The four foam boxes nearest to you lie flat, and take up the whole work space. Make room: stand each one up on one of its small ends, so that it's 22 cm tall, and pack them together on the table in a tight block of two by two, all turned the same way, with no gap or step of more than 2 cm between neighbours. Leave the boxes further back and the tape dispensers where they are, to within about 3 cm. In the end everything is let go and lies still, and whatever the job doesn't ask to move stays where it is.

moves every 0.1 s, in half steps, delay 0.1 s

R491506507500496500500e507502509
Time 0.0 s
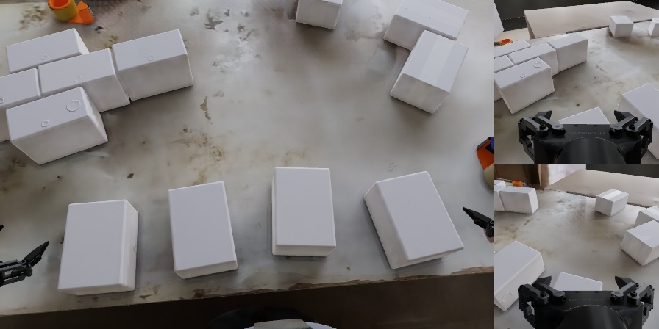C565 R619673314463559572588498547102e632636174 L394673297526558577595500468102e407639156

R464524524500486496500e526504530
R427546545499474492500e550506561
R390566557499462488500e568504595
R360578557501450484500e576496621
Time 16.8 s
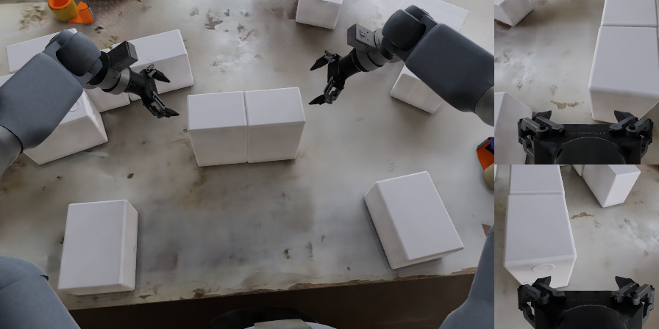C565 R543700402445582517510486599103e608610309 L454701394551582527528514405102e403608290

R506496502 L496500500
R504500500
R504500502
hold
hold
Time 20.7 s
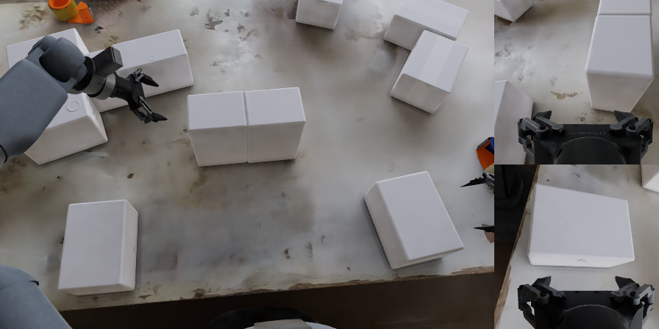C565 R638717320458589516480474594103e655627224 L444703389551582527527514405102e396609284

L394524403502506500500e422520405
L387526384502506500500e421524387
L392524369502508500500e428526373
L393524357504508502500e435528358
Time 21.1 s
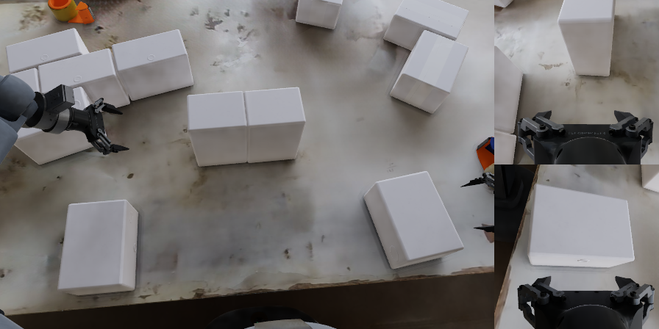C565 R638717320458589516480474594103e655627224 L420708368550583526523516404102e382614264

L402522349506508504500e448528348
L410520344506510504500e464528343
L424516345506510506500e480526346
L431512351505508508500e494524349
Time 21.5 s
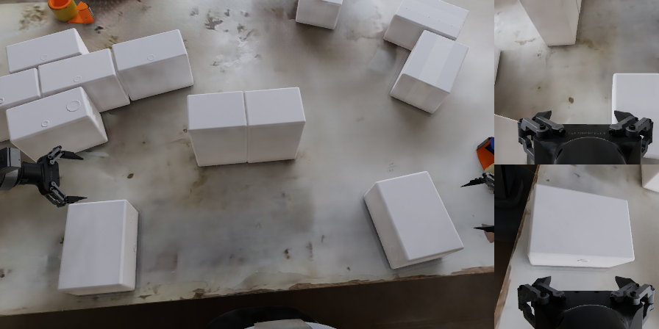C565 R638717320458589516480474594103e655627224 L394715333547584526516521404102e372620229

L445510358505508510500e507520358
L454508371505508510500e516520373
L469508388503506508500e523518391
L478506408501506508500e524512413
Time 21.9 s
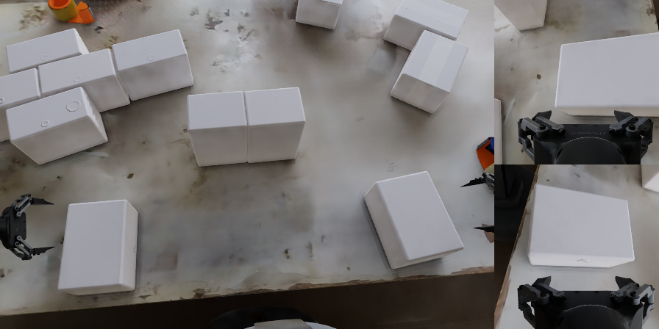C565 R638717320458589516480474594103e655627224 L383717308542587527511525404102e373624205

L486500435502504506500e520508437
L494498464502502504500e512504463
L501498486e505502486
L504496500
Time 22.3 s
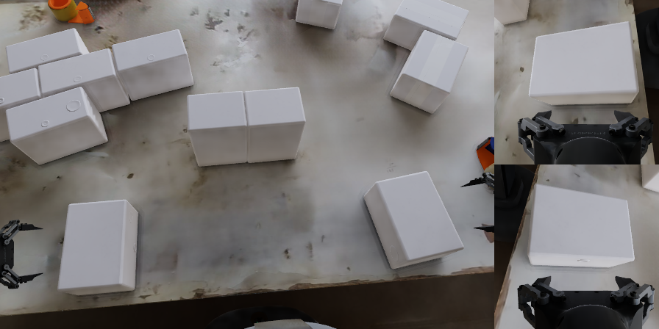C565 R638717320458589516480474594103e655627224 L380718296539588527508525404102e377625193

L502498502
hold
L502498502
L502498502
L502498502
L500498502
L500498502
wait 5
R496512500 L504510502
R494524500 L508522503
R490530495 L510530499
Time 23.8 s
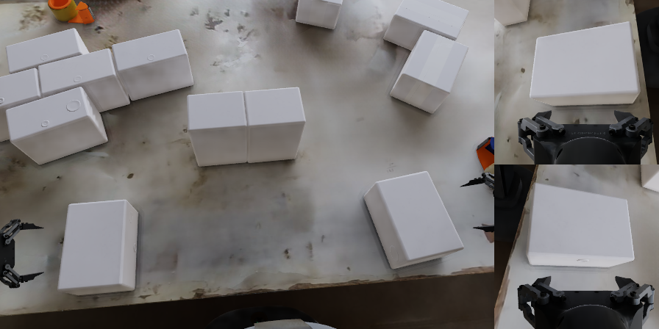C565 R638719321458589516480473594103e655626224 L380719297538588528508527404102e377625193

R490530495 L510532497
R490530495 L510532497
R490530497 L508532497
R490530497 L508532497498502500500
